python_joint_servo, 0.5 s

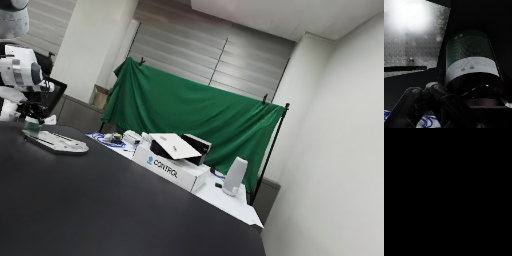R joints 42 65 -3 -64 -23 151 50, 671 523 63, 44 6 -90, -17 99 -1, 64. Camera 81 -367 349, 98 22 -4, 21 -90 37
arm.servo_j([0.729, 1.141, -0.056, -1.118, -0.407, 2.639, 0.869])
arm.gripper.move(0.064)

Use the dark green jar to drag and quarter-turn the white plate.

arm.servo_j([0.722, 1.126, -0.056, -1.136, -0.380, 2.650, 0.856])
arm.gripper.move(0.024)
